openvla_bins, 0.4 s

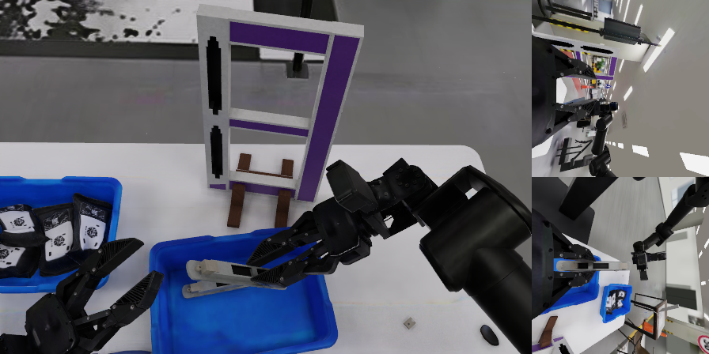R -9 135 696, -85 46 27, -27 -80 53, 20. L -155 106 613, 77 -64 2, 58 68 -44, 50. Camera 918, 6 -56 -83

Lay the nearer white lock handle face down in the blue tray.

129 165 183 151 199 89 0 90 127 132 118 81 95 123
